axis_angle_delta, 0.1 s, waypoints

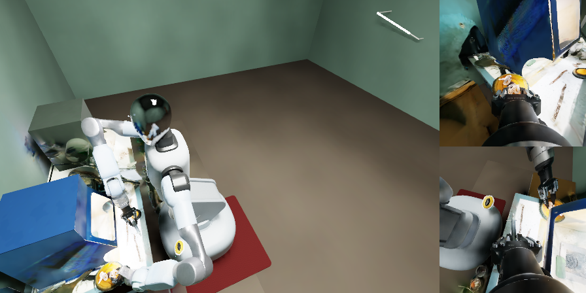R 284 48 105, -9 31 -95, 96 28 0, 22. L 438 254 34, 60 -52 -61, -65 -76 0, 42. Camera 41 835 1366, -28 -68 -68, -93 38 0

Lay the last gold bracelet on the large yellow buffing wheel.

right position: -0.1 0.1 -0.1; rotation: -0.86 0.00 -0.51 0.1; gripper: 0.0
left position: 0.0 0.0 0.0; rotation: 0.13 0.44 -0.89 0.7; gripper: 5.6
